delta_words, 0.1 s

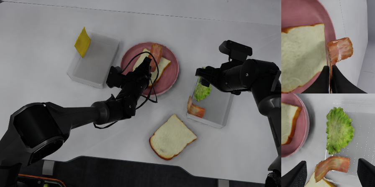R 212 755 338, -19 93 32, 95 26 -19, 64. L 19 833 422, 33 50 80, 30 -86 41, 2. Camera 923, 0 93 37, 100 0 0

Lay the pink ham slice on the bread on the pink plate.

R right 0 tipaway 0 open 1 L right 1 down 12 tipaway 0 close 2
